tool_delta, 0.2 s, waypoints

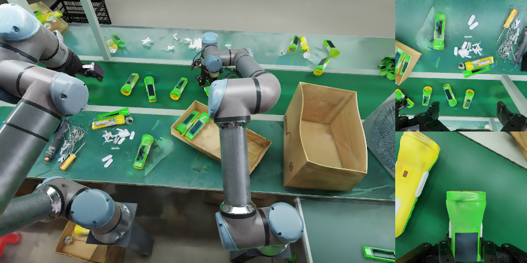R 63 906 946, -1 100 0, -91 -1 -41, 40. L -368 516 573, 2 89 46, -100 0 4, 88. Camera 936, 1 82 57, 100 -1 0

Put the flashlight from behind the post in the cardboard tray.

R499500477501499500460
